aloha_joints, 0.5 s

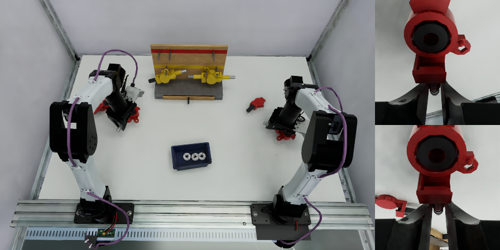R joints -7 102 69 -56 0 111, 332 -312 52, 2 -1 -100, -88 47 -2, 17. L joints -5 108 81 -62 7 26, 320 275 66, 1 -11 -99, -50 -86 9, 17. Camera -174 16 938, 50 0 -87, 1 -100 0
[-0.080, 1.878, 1.411, -1.074, 0.116, 0.445, 0.19, -0.118, 1.782, 1.209, -0.982, 0.000, 1.938, 0.19]

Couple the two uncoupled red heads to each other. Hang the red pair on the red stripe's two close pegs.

[-0.093, 1.663, 1.282, -1.141, 0.418, 0.428, 0.00, -0.105, 1.658, 1.130, -0.876, -0.112, 1.689, 0.00]
